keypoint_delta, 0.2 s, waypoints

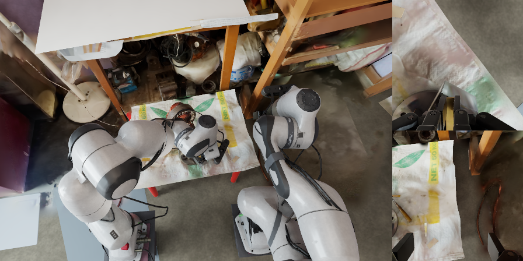R 293 842 553, -3 90 44, 100 -1 9, 88. L 37 1114 480, 1 100 -1, -46 -1 -89, 12. Camera 1212, -1 87 50, 100 1 0

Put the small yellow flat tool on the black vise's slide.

R500500500496500500505500500 L502506501502501514490501493
